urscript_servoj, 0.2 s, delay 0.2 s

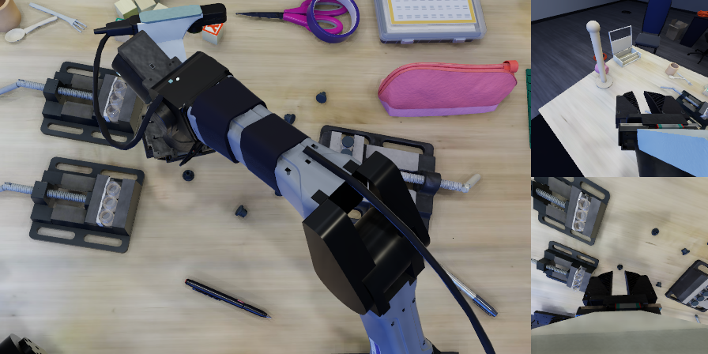R joints 44 121 101 -59 2 28, 332 66 73, 16 10 -98, 27 -96 -6, 32. L joints 44 27 24 -18 5 1, 207 427 207, 72 60 -34, 64 -77 1, 32. Camera 8 -2 859, 33 -7 -94, -1 -100 7
servoj([0.7598, 2.1170, 1.7602, -1.0291, 0.0334, 0.4929]) # right
rq_move(171) # right
servoj([0.7746, 0.4633, 0.4128, -0.3057, 0.0843, 0.0147]) # left
rq_move(169) # left

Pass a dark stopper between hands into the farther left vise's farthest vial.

servoj([0.7639, 2.2021, 1.8252, -1.1176, 0.0003, 0.5087]) # right
rq_move(170) # right
rq_move(170) # left
